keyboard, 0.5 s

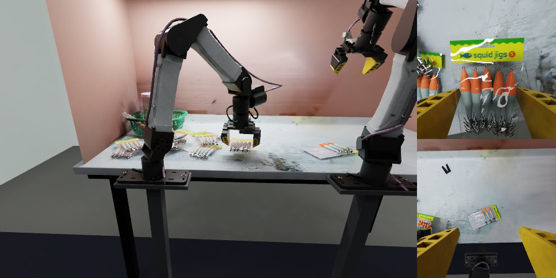R 520 12 776, 3 89 46, 100 -2 -5, 94. L 126 280 735, 9 97 22, 97 -3 -26, 89. Camera 329, 0 33 94, 100 0 0

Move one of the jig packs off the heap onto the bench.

L> a1 f16 x40
